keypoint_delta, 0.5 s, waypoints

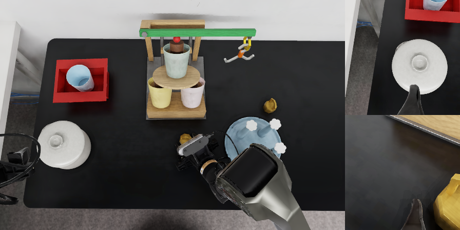R 49 842 159, -41 64 65, 85 1 52, 58. L -321 532 74, -5 83 55, 100 0 10, 57. Camera 859, 0 96 28, 100 0 0

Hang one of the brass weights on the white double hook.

R499501502496500496503499502 L500500500505500501496500499
